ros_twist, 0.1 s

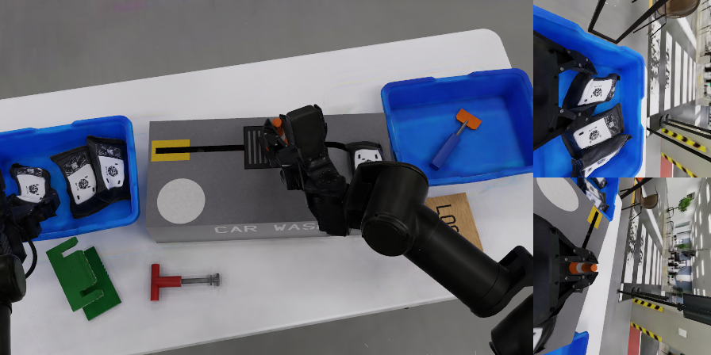R 587 -22 206, 83 17 -53, 21 -98 0, 20. L 599 483 20, 69 1 -73, 2 -100 1, 69. Camera 139 71 1118, 36 -6 -93, -16 -99 0

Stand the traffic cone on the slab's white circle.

right_twist: {linear: {x: 0.000, y: 0.000, z: 0.000}, angular: {x: 0.00, y: 0.00, z: 0.00}}
right_gripper: {position: 0.013}
left_twist: {linear: {x: 0.004, y: -0.001, z: -0.007}, angular: {x: 0.00, y: 0.00, z: 0.00}}
left_gripper: {position: 0.065}
